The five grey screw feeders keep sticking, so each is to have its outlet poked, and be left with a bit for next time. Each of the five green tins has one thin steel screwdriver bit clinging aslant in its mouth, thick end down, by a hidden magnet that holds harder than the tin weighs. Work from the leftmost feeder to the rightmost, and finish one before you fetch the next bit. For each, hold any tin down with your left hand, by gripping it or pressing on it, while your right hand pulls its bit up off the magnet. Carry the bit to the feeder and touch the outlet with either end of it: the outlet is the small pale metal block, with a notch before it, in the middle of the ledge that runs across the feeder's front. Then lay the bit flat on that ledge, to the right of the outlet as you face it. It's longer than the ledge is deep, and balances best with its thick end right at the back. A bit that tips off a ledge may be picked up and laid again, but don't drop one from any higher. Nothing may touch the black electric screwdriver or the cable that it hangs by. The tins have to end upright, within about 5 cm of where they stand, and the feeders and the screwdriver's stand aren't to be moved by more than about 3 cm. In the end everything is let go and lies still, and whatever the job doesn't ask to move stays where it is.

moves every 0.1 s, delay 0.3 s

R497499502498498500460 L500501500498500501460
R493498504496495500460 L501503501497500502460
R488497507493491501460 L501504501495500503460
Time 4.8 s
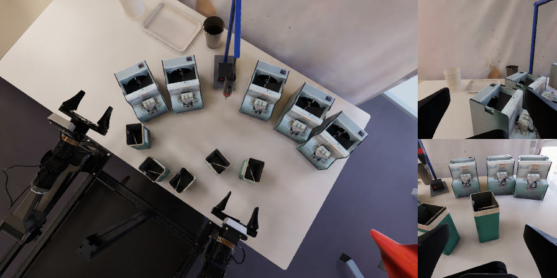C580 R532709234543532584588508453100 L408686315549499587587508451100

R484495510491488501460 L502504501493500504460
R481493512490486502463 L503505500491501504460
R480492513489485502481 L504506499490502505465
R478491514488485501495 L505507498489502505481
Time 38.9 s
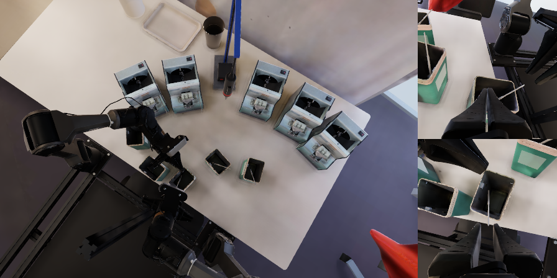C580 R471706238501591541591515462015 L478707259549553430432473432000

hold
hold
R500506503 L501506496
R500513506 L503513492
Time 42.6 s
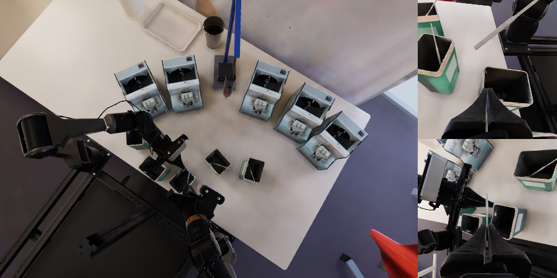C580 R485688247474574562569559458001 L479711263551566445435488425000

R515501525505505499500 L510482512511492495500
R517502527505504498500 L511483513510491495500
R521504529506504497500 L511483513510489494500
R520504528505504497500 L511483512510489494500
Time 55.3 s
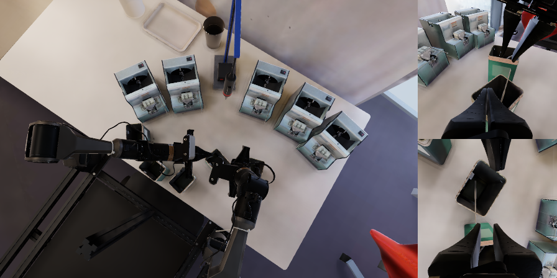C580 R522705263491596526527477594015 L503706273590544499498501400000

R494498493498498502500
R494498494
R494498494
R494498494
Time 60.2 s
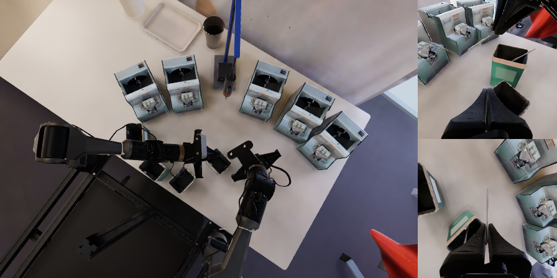C580 R541701271514591538584468545002 L511708274586552502503499400000

R528508515508523503499 L521478495496501499500
R528506514508523503499 L521479496496501499500
R528505513509523504499 L521479497495501499500
R528504512510523504499 L521480497495501499500
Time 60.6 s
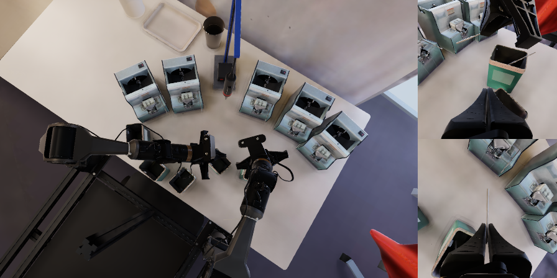C580 R548706276521590539593470519002 L515708272582557500503495400000

R528504511510523504499 L521479498494502499500
R527503510510523504499 L520480499494502498500
R526503509510523505499 L520480500494502498500
R525501507510523505499 L519480500494502498500
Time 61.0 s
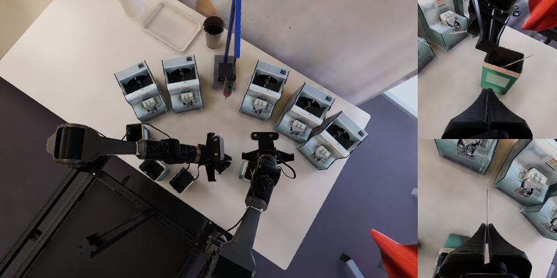C580 R555710279525588540597476492002 L520710270578562495501490401000

R525501506510522506499 L519480500494503498500
R524500505510521505499 L518480500495503497500
R522499504509518504499 L516480500495503496500
R518498503508515503499 L515479501496502496500
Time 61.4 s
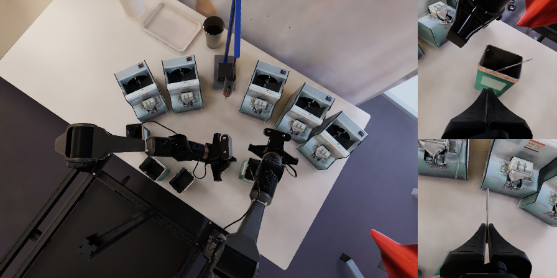C580 R562714281529587540593484465002 L524711269575565488499483402000

R514496503506510501499 L512477502497501495500
R513495502505508500499 L512477502498500495500
R514495502505508500499 L512477502498500495500
R515496502506509501499 L512477502497501495500
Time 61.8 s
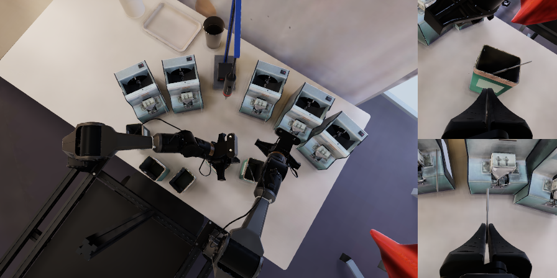C580 R566716282532586540584494447002 L527713268572567481496477403000

R515496501506510501499 L512478502497501495500
R513495501505508501499 L511478503498501494500
R510494502504505500499 L510477503499500494500
R508494502502502498499 L509475503500499494500
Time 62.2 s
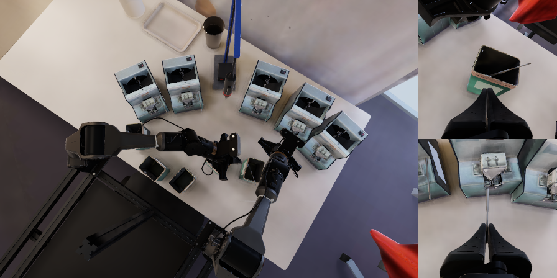C580 R569717282533585540579498439002 L529713267571567477494474404000

R506493503502501498499 L508475503500499494500
R506493502 L508475504500499493500
R506493503502500498499 L507476504501499494500
R505494502 L506478504501499494500
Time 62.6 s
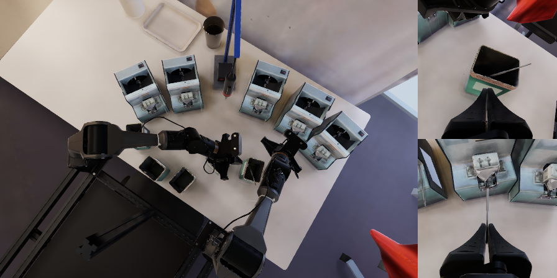C580 R570718281533585540575501434002 L530714267570567475493472404000

R503496501 L504482503500499495500
R502498500 L503488502500499497500
L502494502
L501497501
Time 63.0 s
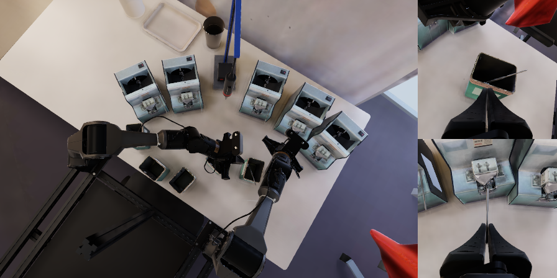C580 R571717282535584541575502434002 L531710267572565475492472404000

hold
hold
hold
hold
